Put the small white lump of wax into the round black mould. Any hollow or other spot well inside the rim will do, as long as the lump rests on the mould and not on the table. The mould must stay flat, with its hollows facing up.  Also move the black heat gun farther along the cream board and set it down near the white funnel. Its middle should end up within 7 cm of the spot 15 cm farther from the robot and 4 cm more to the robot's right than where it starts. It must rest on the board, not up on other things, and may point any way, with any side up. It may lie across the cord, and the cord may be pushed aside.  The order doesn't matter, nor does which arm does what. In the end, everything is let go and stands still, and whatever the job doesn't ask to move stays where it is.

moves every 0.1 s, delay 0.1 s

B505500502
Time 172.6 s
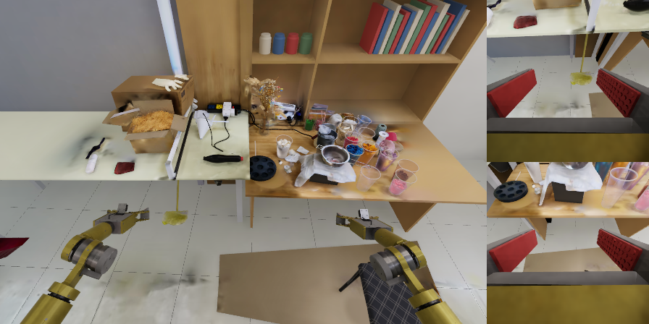C545 R604700377501568574600501497084e607642236 L393696384499566575600503499085e387642242 E500545

R499497501 B510500501
R499497501 B515500501
R499498501 B518500500
R499498501 B519500500
R499498501 B519500500
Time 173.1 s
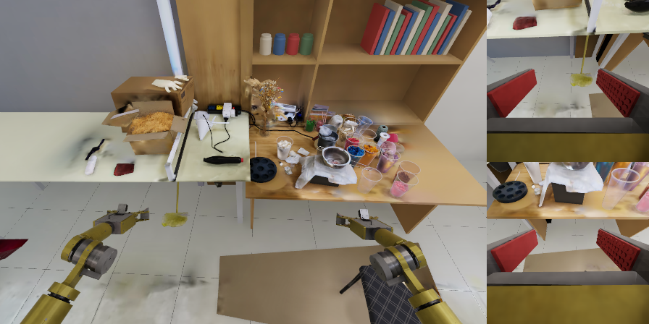C545 R604700376501568574600501497084e607642235 L393696384499566575600503499085e387642241 E500545

B519500500
B518500500
B518500500
B518500500
B519500500
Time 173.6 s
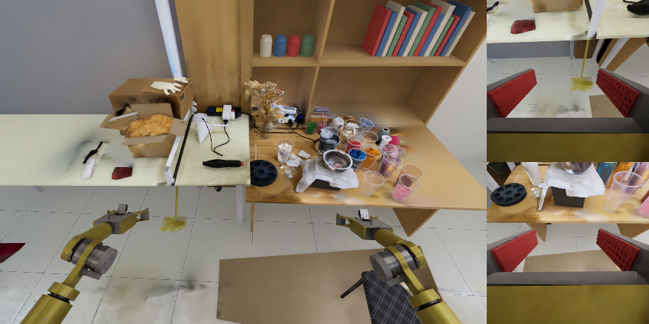C545 R604700376501568574600501497084e607642235 L393696384499566575600503499085e387642241 E500545

B519500500
B519500500
B519500500
B519500500
B518500500
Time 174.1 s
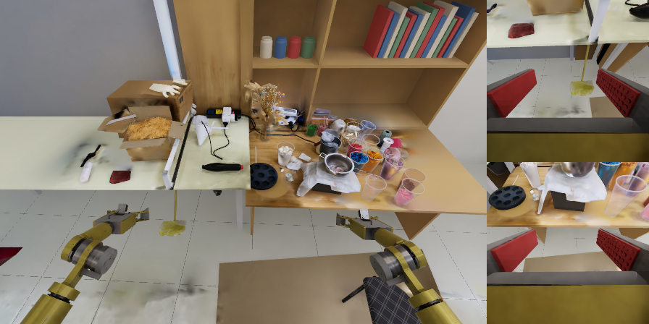C545 R604700376501568574600502497084e607642235 L393696384499566575600503499085e387642241 E500545

B513500500
B508500500
hold
hold
hold
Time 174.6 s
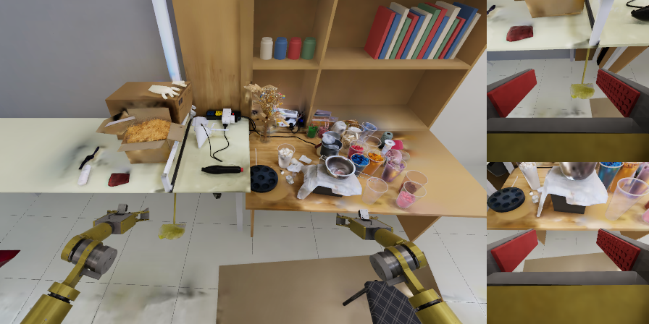C545 R604700376501568574600502497084e607642235 L393696384499566575600503499085e387642242 E500545

hold
L501500500e499500501
L504501499498503500500e497499502
L508503498497506501500e494499505
L512503497496508501500e490498506
L517505495495512501500e487497508
L521504494495515501500e486497510
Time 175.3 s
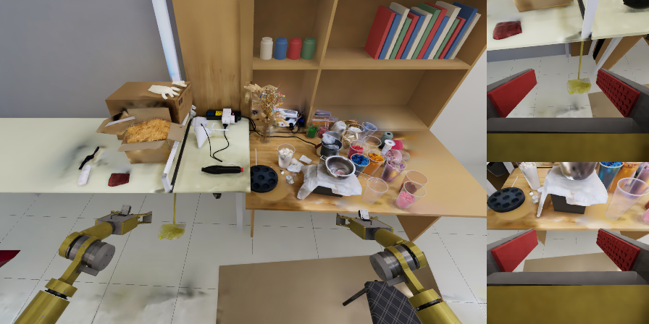C545 R604700376501568574600502497084e607642235 L398699382508571570599504485085e383641244 E500545

L525504490494517502500e484496512
L531502487494520501500e482495513
L534499483494523501500e481494514
L537496478495525500500e480492514
L538493474496527500500e479491514
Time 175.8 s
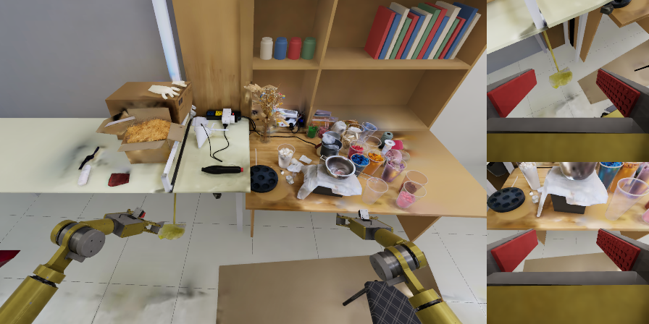C545 R604700376501568574600502497084e607642235 L416700372532579553584503446085e374638251 E500545

L538490469497529499500e480490515
L538486465498529498500e480490514
L536483462499529497500e481489514
L532480460500529497500e482489513
L527478459501528496500e483489512
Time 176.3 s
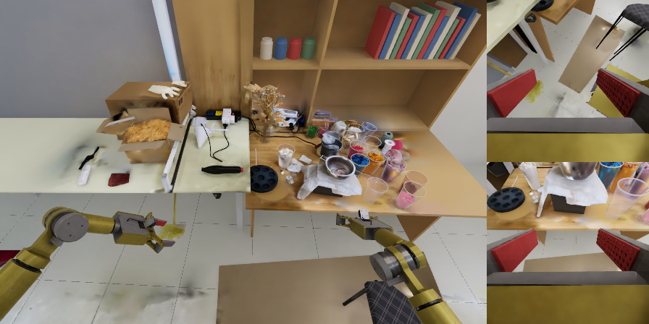C545 R604700376501568574600502497084e607642235 L436692351558578524541498409085e364633258 E500545

L523478460502526495500e484489510
L518479463502523495500e486490509
L514480467501520496500e489491508
L510483473501515496500e491493507
L507487480502511496500e493495503
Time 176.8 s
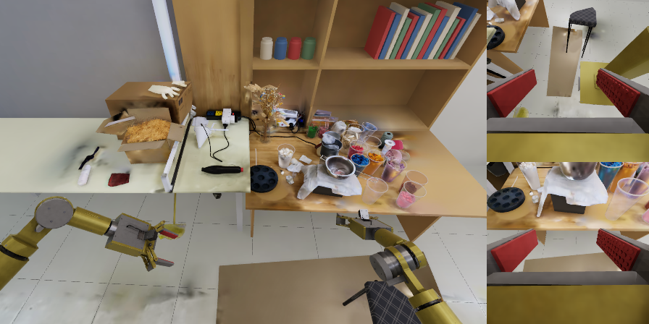C545 R604700376501568574600502497084e607642235 L446681332570572499500499400085e357629263 E500545

L504493488501507498500e496497502
L501497496e499498502
hold
hold
hold
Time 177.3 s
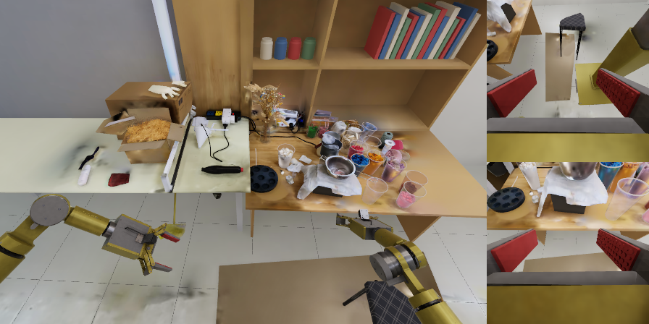C545 R604700376501568574600502497084e606642236 L447679328571570495494500400085e355627264 E500545

hold
R495501498499500500500e499500501
R481506493496500501500e496501503
R464509486492500502500e491501507
R452508480489500503500e488501509
R445505474488500502500e485501511
R445500470489501501500e483501511
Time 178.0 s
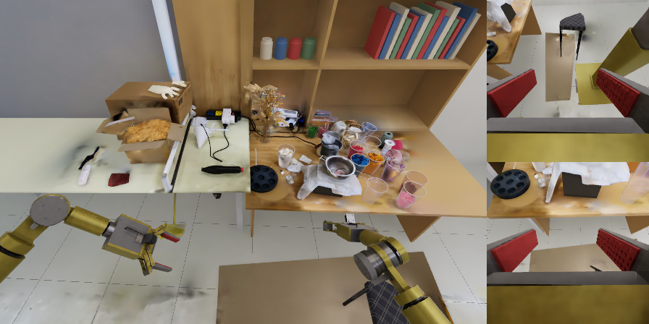C545 R585705367500579561600504495084e602643239 L447679328571570495494500400085e355627264 E500545

R448495468490502500500e482500511
R455489468491503499500e482500512
R463485471492503498500e482499512
R472484475494503498500e484499510
R479486480497502498500e489499506
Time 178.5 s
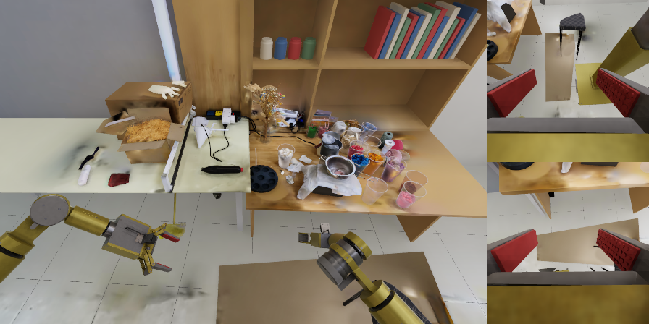C545 R563699350506588547599500488084e594643244 L447679328571570495494500400085e355627264 E500545

R488491489499501499500e494499503
R496497496e497499502
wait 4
B506500501
B511500501
B515500501
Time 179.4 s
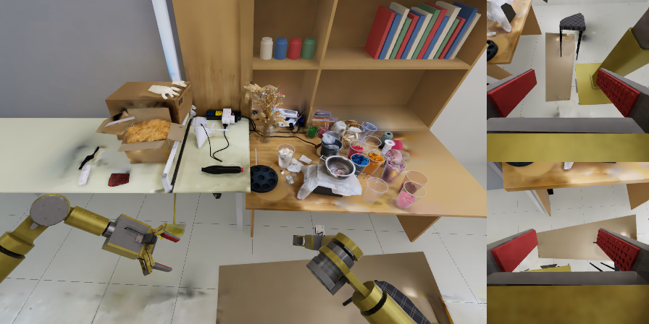C545 R560697348507589546599499487084e591643246 L447679328571570495494500400085e355627264 E500545

B518499502
B519499502
B519499502
B519499502
B519499502
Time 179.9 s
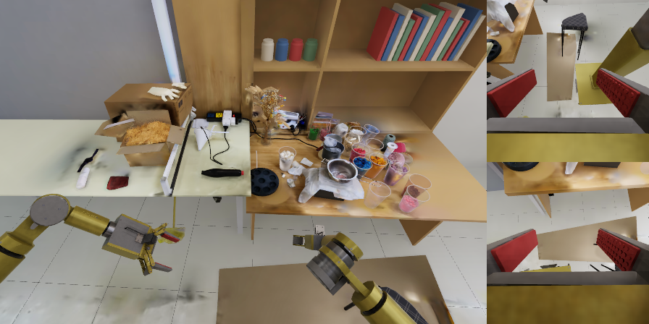C545 R560697348507589546599499487084e591643245 L447679328571570495494500400085e355627264 E500545

B518499502
B518499502
B518498502
B518498502
B519498502
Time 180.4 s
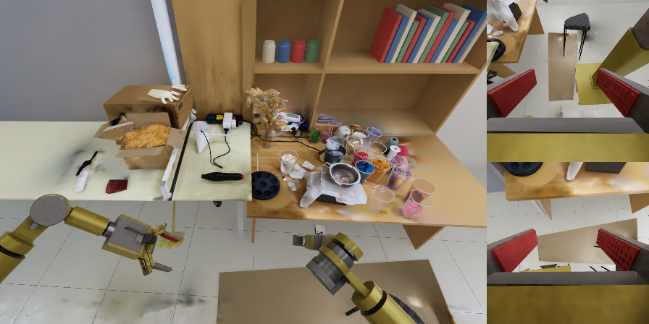C545 R560697348507589546599499487084e591643246 L447679328571570495494500400085e355627264 E500545

B519499501
B519499501
B519499502
B518499502
B518498502
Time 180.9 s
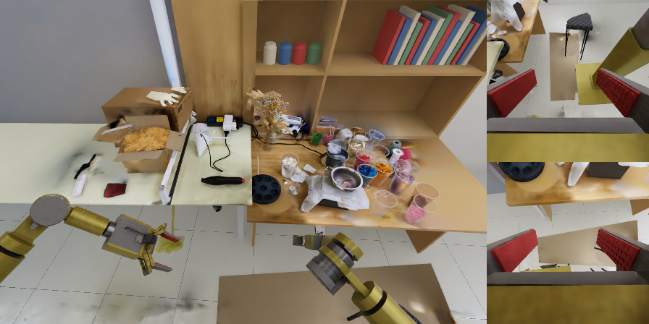C545 R560697348507589546599499487084e591643245 L447679328571570495494500400085e356627264 E500545

B518498502
B518498502
B519498502
B519499502
B519499502
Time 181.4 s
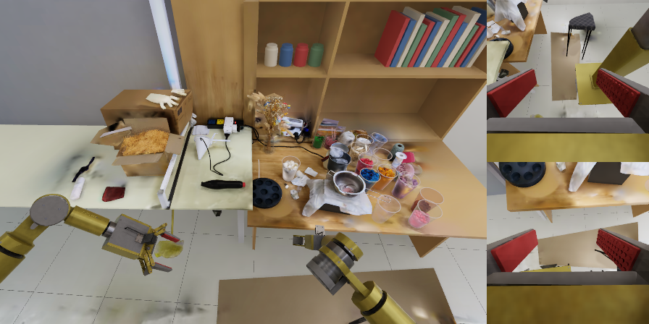C545 R560697348507589546599499487084e591643245 L447679328571570495494500400085e355627264 E500545

B519499502
B518499502
B518499502
B518498502
B518498502
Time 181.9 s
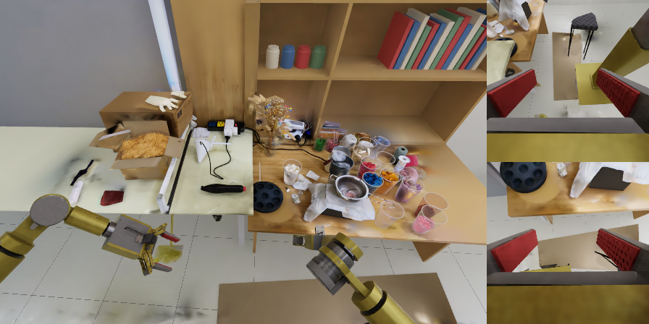C545 R560697348507589546599499487084e591643246 L447679328571570495494500400085e355627264 E500545

B519498502
B519499502
B519499502
B518499502
B518499501
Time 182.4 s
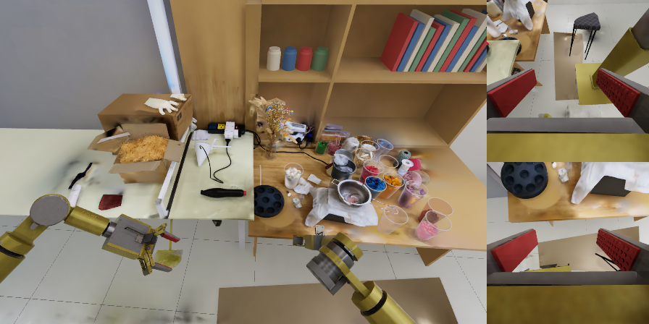C545 R560697348507589546599499487084e591643245 L447679328571570495494500400085e355627264 E500545

B518499502
B518499502
B519499502
B519498502
B519498502
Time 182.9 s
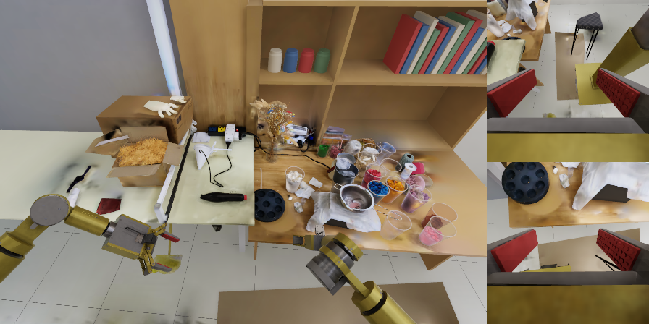C545 R560697348507589546599499487084e591643245 L447679328571570495494500400085e355627264 E500545

B519498501
B518499501
B518499502
B518499502
B518499502
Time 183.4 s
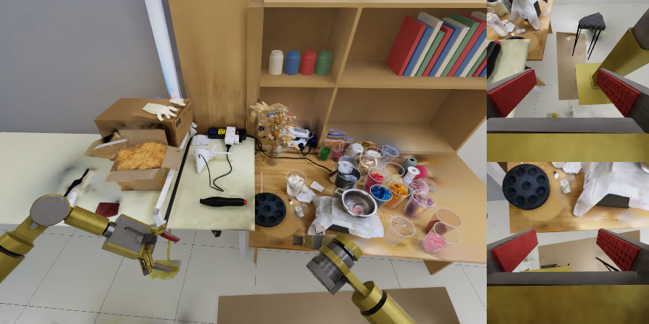C545 R560697348507589546599499487084e591643246 L447679328571570495494500400085e355627264 E500545

B519499502
B519499502
B519499502
B518499502
B518499502
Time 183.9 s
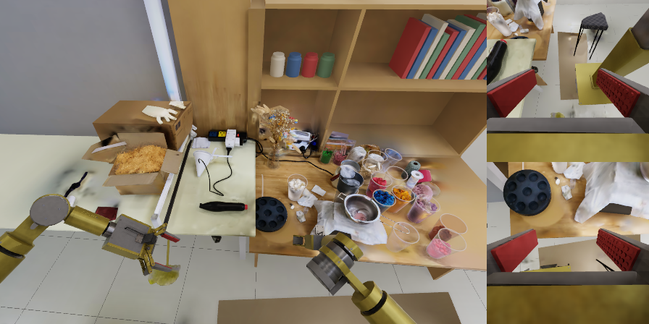C545 R560697348507589546599499487084e591643245 L447679328571570495494500400085e355627264 E500545

B518499502
B518499502
B519499502
B519499502
B519499502
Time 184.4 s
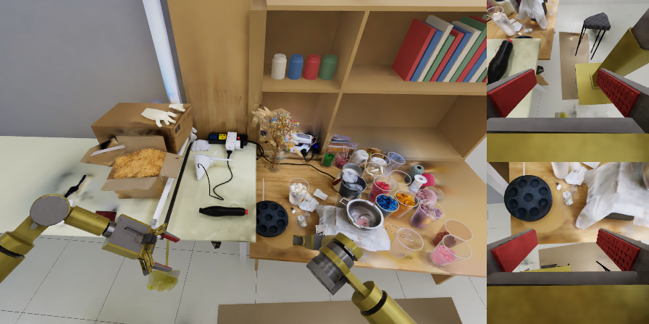C545 R560697348507589546599499487084e591643245 L447679328571570495494500400085e355627264 E500545

B518499502
B518499502
B518499502
B518499502
B519499502
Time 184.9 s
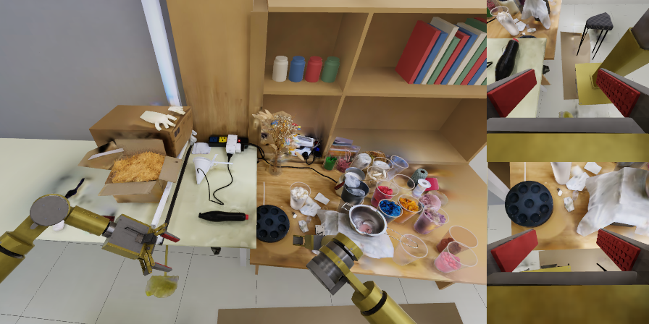C545 R560697348507589546599499487084e591643246 L447679328571570495494500400085e355627264 E500545

B519499501
B519499502
B519499502
B518499502
B518500502
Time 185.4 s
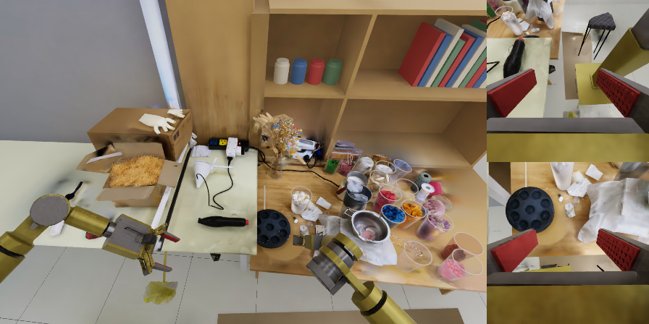C545 R560697348507589546599499487084e591643245 L447679328571570495494500400085e355627264 E500545

B518500502
B518500502
B519500502
B519500502
B519500502
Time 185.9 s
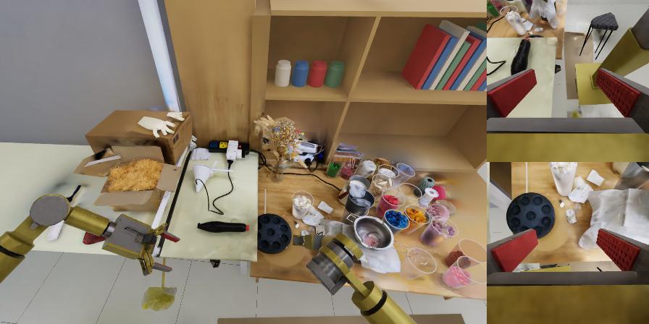C545 R560697348507589546599499487084e591643245 L447679328571570495494500400085e355627264 E500545

B518500502
B518500502
B518500501
B518500501
B519500502
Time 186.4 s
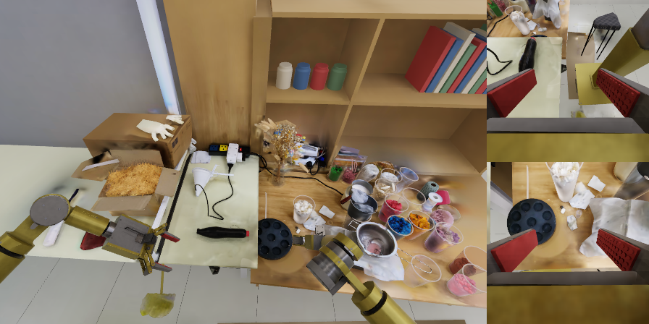C545 R560697348507589546599499487084e591643246 L447679328571570495494500400085e355627264 E500545

B519501502
B519501502
B519501502
B518500502
B518500502
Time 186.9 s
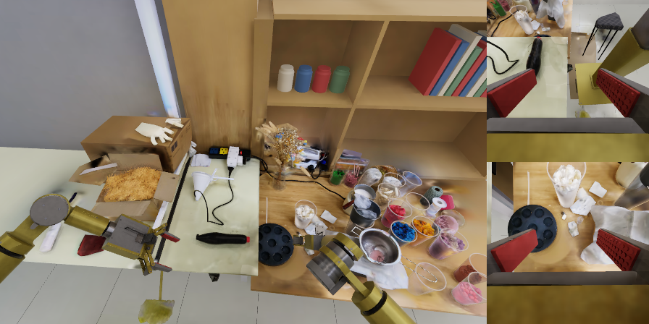C545 R560697348507589546599499487084e591643245 L447679328571570495494500400085e355627264 E500545

B518500502
B519500502
B519500502
B519501502
B519501502
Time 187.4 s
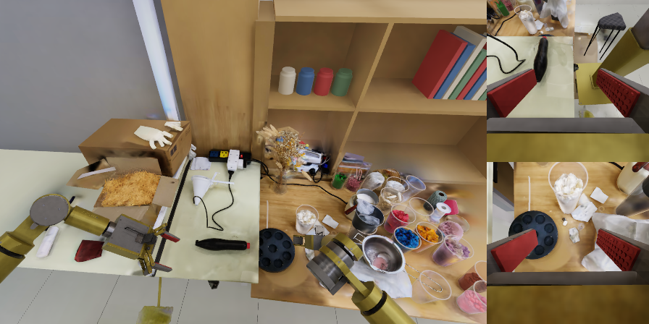C545 R560697348507589546599499487084e591643245 L447679328571570495494500400085e355627264 E500545

B518501501
B518500501
B518500502
B514500502
B509501501
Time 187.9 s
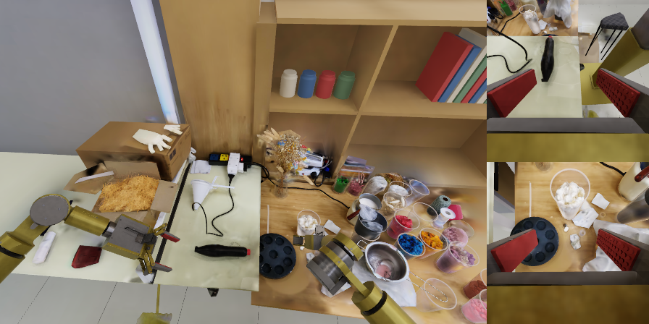C545 R560697348507589546599499487084e591643245 L447679328571570495494500400085e355627263 E500545

hold
hold
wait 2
R500505502500504500460 L502503504500499500478
R500511504501507499460 L505506509500499500478
R500511504501505499460e506499508 L505505507500500500484
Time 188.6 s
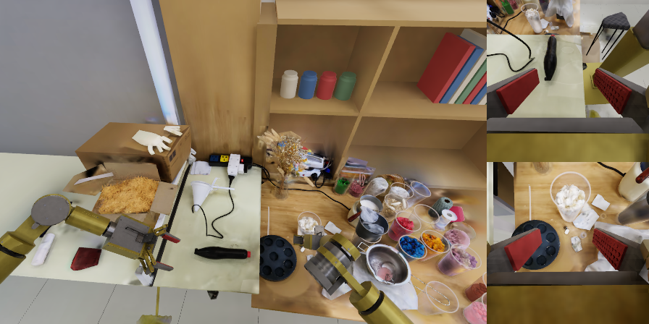C545 R560699349510588547598499482055e591643246 L447681330571571496494500400061e356628264 E500545

R500510504501506500472e510500511 L505505507
R501511505502507499492 L505506509500500499505
R500511504502506499500 L505505508
R500512504502506499500e502499509 L505505508
R500513504501507499500e504498513 L505506509
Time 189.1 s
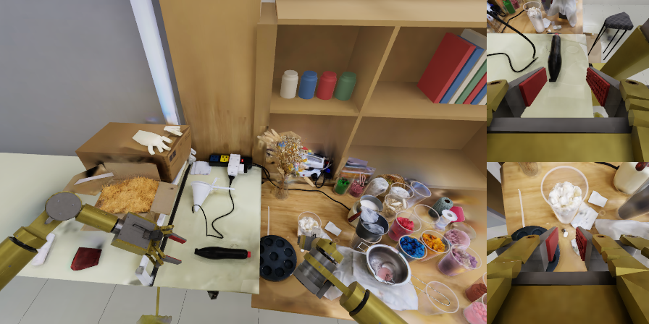C545 R560705351517586548595499468027e590642249 L450684334571570496494500400061e360628268 E500545

R501510505501506499500 L505505509
R500510505502507500500 L505506508500500499500
R501513504502508499500 L506507508
R500511504501507499500e501497514 L506506507
R500511504501504499500e507497517 L506506506500499499500
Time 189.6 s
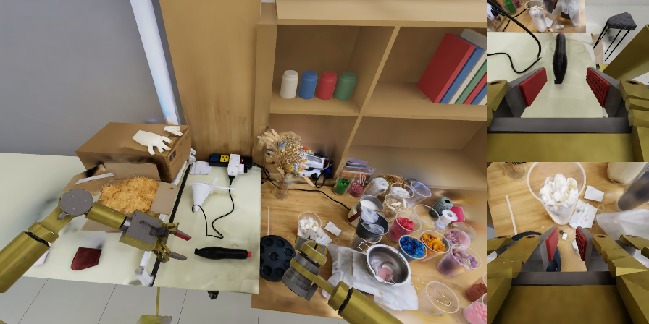C545 R560712353524585547589499455027e589641253 L453687338572569496494500400061e363628271 E500545

R501511506501502499500 L507507506
R500512504 L507506506
R500510504 L506506505
R500509504e506498510 L506506504
R500509503e507498511 L506505503
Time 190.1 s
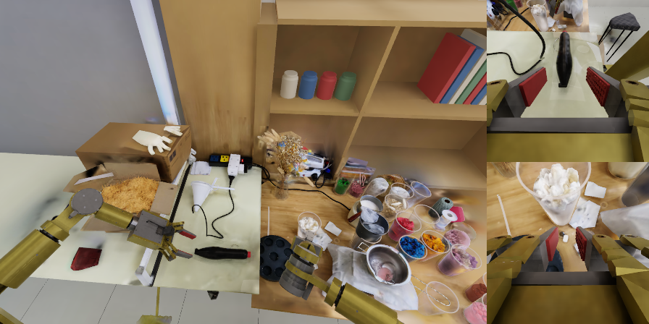C545 R560717355526584547588499453027e590640258 L456691341573569496495500400061e366629273 E500545

R501507504 L505505502
R500506503 L505504502
R500506502 L505504501
R500506502 L505504501
R500506502 L504504501
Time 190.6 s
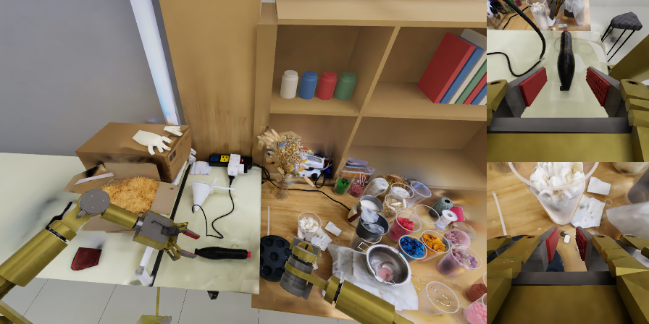C545 R561721357526584547589499454027e591639261 L459694342573569496495500400061e369630274 E500545

R500505502 L504503501
R500504502 L503502500
R500503502e504498506 L502502500
R500503501e504498506 L502502500
R501502502 L503502500
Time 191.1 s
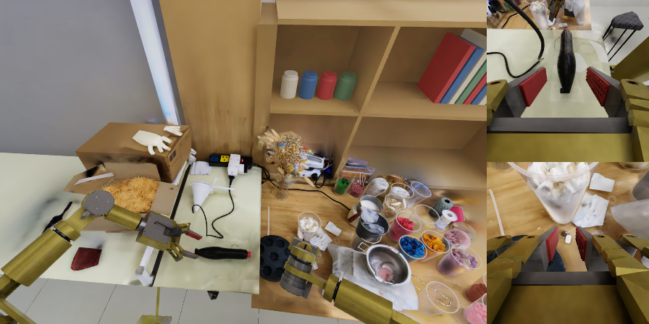C545 R561724358526584547589499453027e591639263 L460695342573569496495500400061e370630275 E500545

R500503501 L503502500
R500503501 L502502500
R500502501
R500502501 L502501500
R500502501 L502501500
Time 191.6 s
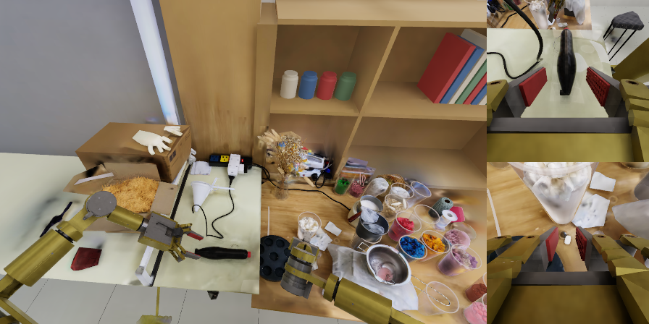C545 R561725358526584547589499454027e591638264 L462696342573569496495500400061e371630275 E500545

R500502501 L501501500
L501501500
R500501501 L502501500
R500502501 L502501500
R500502501 L502502500
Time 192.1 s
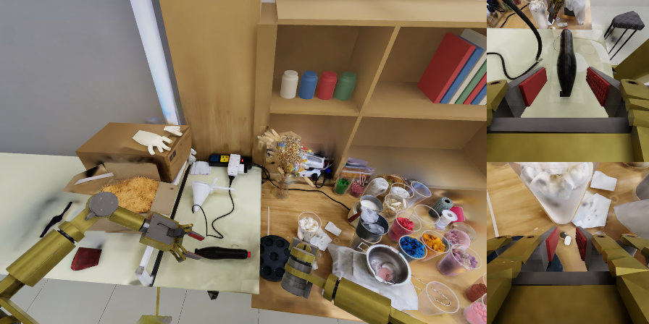C545 R561726359526584547589498454027e591638264 L462697342573569496495500400061e371630275 E500545

R500502501 L501502501
R500502501 L501501500
R500502501 L502500500
hold
hold
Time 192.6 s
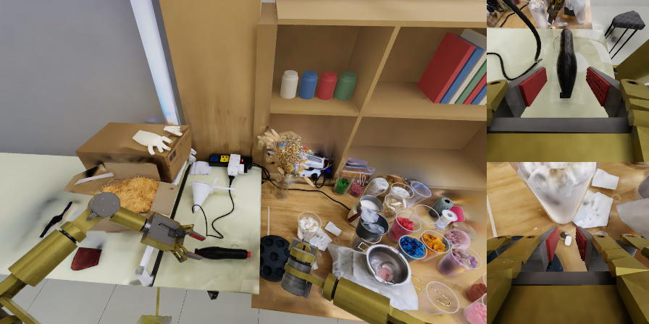C545 R561727359526584547589498454027e591638265 L463697342573569496495500400061e372631275 E500545

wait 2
R500503499 L504504500
R501506499501501500500 L509508500500500499500
R502506499 L510508499
R501507500 L509508499
R500508500 L510509499
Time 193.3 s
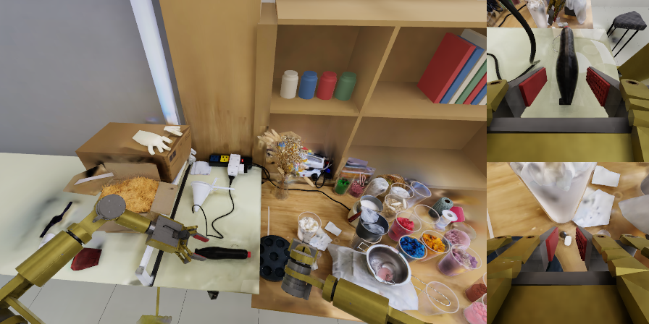C545 R562730359526584548588499453027e591638265 L467701342573568497496500400061e375631275 E500545

R501506500 L509507499
R501506501 L509507499
R501507501 L510509500
R500505500 L507506500
R500504501 L506504500
